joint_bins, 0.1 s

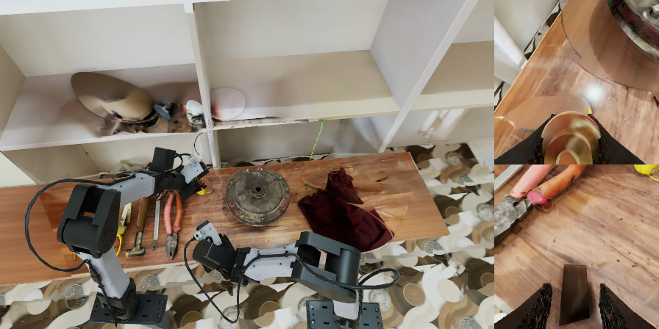R joints 75 108 53 6 24 25, 186 99 31, 56 47 -68, 65 -76 0, 41. L joints -11 105 58 -9 30 37, 392 140 45, 35 -60 -72, -85 -53 2, 26. Camera -128 -43 963, 55 2 -83, 4 -100 -1

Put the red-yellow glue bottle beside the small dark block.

127 114 129 111 128 131 115 126 121 126 123 127 126 0
